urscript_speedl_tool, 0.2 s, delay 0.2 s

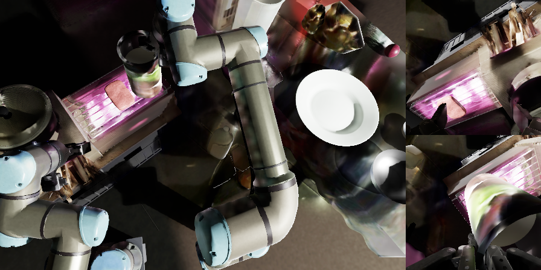R -87 688 530, -22 92 32, -97 -18 -15, 13. L -347 789 242, -7 89 45, -99 0 -14, 87. Camera 1214, 7 94 34, 100 -8 0

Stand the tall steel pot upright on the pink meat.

speedl(in_tool([-0.015, 0.037, 0.039, -0.04, 0.01, -0.12]), a=5) # right
rq_move(255) # right
speedl(in_tool([0.000, 0.000, 0.000, 0.00, 0.00, 0.00]), a=5) # left
rq_move(0) # left
